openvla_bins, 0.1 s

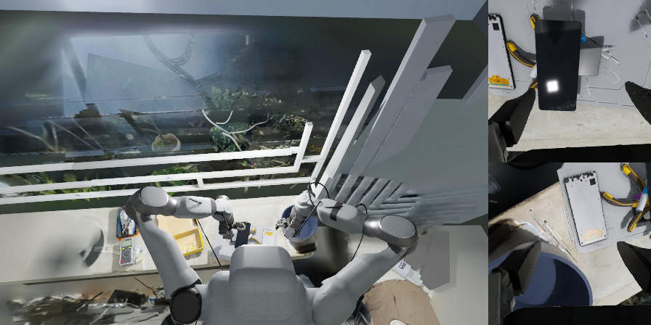R 201 361 1327, -22 58 78, -91 -42 5, 80. L -50 366 1380, 17 51 84, -98 3 18, 89. Camera 1470, 1 -56 -83

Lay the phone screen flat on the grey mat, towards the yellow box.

129 128 127 128 127 130 206 131 128 129 129 129 131 226
